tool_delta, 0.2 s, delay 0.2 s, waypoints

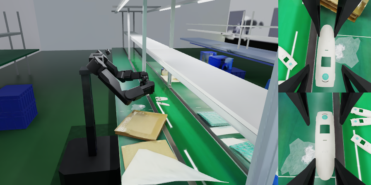R 83 668 1797, -9 77 63, 99 0 15, 33. L 70 659 1881, 11 76 -64, -98 -2 -19, 61. Camera 810, 0 34 94, 100 0 0

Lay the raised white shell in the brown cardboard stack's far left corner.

R478500480489502511493 L492474467515503488501
